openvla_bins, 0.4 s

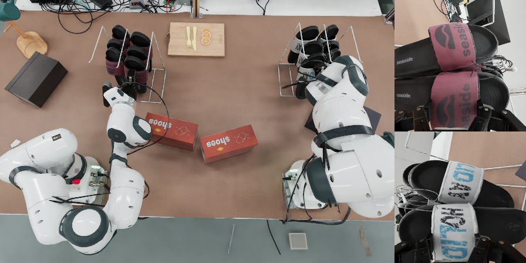R 532 -265 1035, 8 -59 80, 20 80 57, 60. L -292 -258 1039, 0 -79 62, 26 -60 -76, 67. Camera 1108, 1 -33 -95

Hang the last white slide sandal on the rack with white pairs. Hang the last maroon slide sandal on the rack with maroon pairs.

128 127 127 129 128 128 241 128 127 128 129 127 128 242
